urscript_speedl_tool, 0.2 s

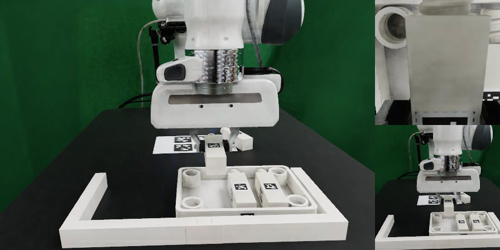R 40 174 454, 0 100 0, 100 0 -2, 30. Camera 274, -1 29 96, 100 2 0

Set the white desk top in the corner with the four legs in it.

speedl(in_tool([-0.004, 0.001, 0.002, 0.00, 0.00, 0.00]), a=5)
rq_move(194)
